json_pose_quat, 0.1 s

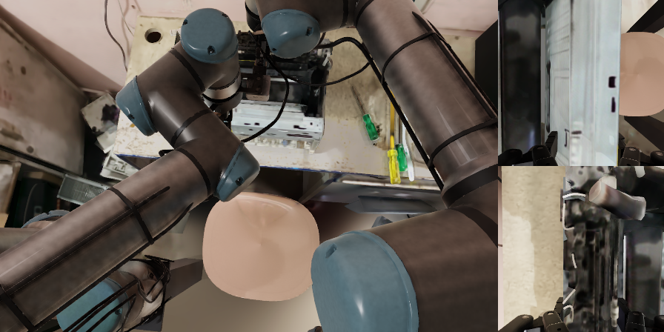R 567 33 176, 0 0 -100, -100 1 0, 58. L 413 101 160, -1 0 -100, -100 1 1, 62. Camera 146 15 893, 21 4 -98, 9 -100 -2
{"right": {"position": [0.567, 0.033, 0.176], "rotation": [0.001, -0.705, 0.709, 0.002], "gripper": 0.058}, "left": {"position": [0.413, 0.101, 0.160], "rotation": [0.004, 0.702, -0.712, -0.003], "gripper": 0.062}}

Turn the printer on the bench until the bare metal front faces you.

{"right": {"position": [0.569, 0.034, 0.165], "rotation": [0.008, -0.711, 0.703, 0.015], "gripper": 0.018}, "left": {"position": [0.413, 0.099, 0.154], "rotation": [0.000, 0.708, -0.706, -0.013], "gripper": 0.021}}
